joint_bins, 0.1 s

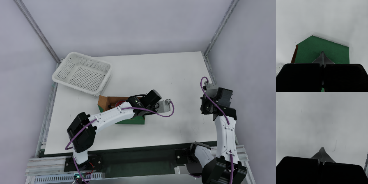R joints -22 58 47 -43 -14 -18, 241 -372 131, 60 1 -80, 1 -100 -1, 0. L joints -59 108 86 -36 -4 33, 262 -68 108, 32 -42 -85, -94 -7 -32, 0. Camera -85 13 959, 48 -3 -88, -6 -100 0

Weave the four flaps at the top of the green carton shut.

128 128 128 128 128 128 0 128 128 128 128 128 128 0
